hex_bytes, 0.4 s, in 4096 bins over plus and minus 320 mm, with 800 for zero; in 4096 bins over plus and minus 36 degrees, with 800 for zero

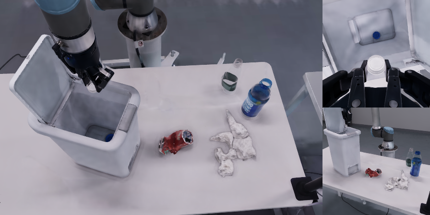R -169 581 383, -1 100 1, -87 -2 49, 32. Camera 953, 0 88 48, 100 0 0

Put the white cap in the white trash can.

8537E2CEB68761881DFFF
